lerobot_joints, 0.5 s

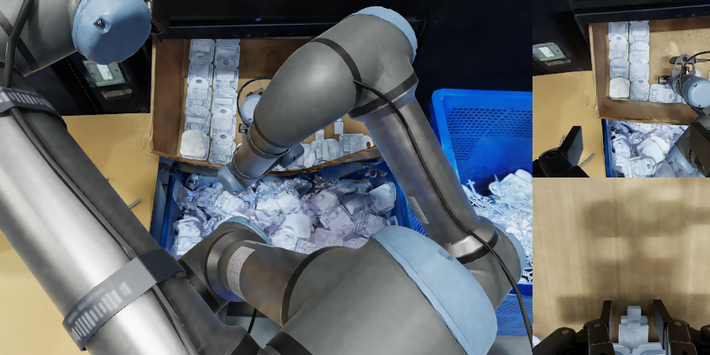R joints -45 -140 -105 -3 70 43, 634 100 -66, 49 0 -87, -4 -100 -2, 37. L joints -44 -53 -109 -84 70 40, 374 281 485, 52 3 -86, 1 -100 -3, 88. Camera -146 22 856, 55 5 -83, 5 -100 -3
{"right_j1.pos": -45.1, "right_j2.pos": -140.0, "right_j3.pos": -104.8, "right_j4.pos": -3.4, "right_j5.pos": 70.0, "right_j6.pos": 42.7, "right_grip.pos": 43, "left_j1.pos": -44.3, "left_j2.pos": -52.5, "left_j3.pos": -109.5, "left_j4.pos": -83.9, "left_j5.pos": 69.7, "left_j6.pos": 40.5, "left_grip.pos": 100}

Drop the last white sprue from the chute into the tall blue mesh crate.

{"right_j1.pos": -44.9, "right_j2.pos": -140.3, "right_j3.pos": -104.9, "right_j4.pos": -3.2, "right_j5.pos": 69.9, "right_j6.pos": 42.9, "right_grip.pos": 42, "left_j1.pos": -44.3, "left_j2.pos": -52.5, "left_j3.pos": -109.5, "left_j4.pos": -83.9, "left_j5.pos": 69.7, "left_j6.pos": 40.5, "left_grip.pos": 100}
